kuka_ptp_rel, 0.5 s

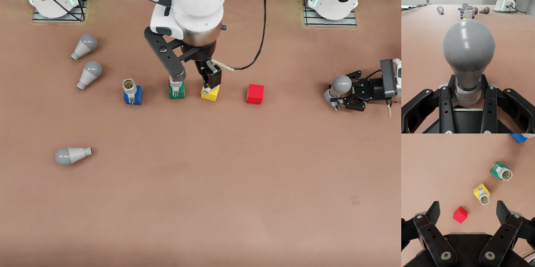R joints 48 32 3 -63 -2 95 106, 468 19 332, 0 -1 -100, -83 -56 0, 83. L joints 72 47 -41 -135 -34 121 151, 382 473 39, -4 -95 -30, -100 4 1, 46. Camera 859 22 1042, -31 0 -95, 0 100 1

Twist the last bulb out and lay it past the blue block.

R: GRIP(83.4)
L: PTP_REL {A1 4.12, A2 -5.82, A3 -6.38, A4 -3.84, A5 -2.23, A6 -1.27, A7 -2.63}
L: GRIP(6.6)
